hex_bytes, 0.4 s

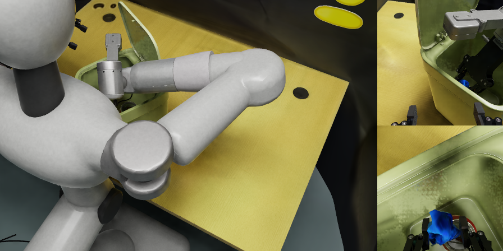R -214 852 741, -12 80 59, 99 5 13, 36. L -320 706 816, 85 50 -18, -21 0 -98, 69. Camera 1049, 0 82 58, 100 0 0

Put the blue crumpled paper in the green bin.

6F88778F674275E8BF957800800800800800800002
